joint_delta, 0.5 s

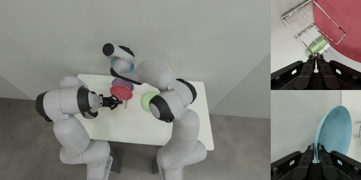R joints 13 22 23 -94 -48 134 115, 674 107 339, 60 -10 -79, -78 12 -61, 8. L joints 6 12 2 -151 -87 117 -20, 407 122 98, 22 -87 -45, 78 -12 61, 3. Camera -115 -35 1181, 51 3 -86, 3 -100 -2

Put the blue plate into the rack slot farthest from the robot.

R506507489484478521526492 L500500500500500500500497
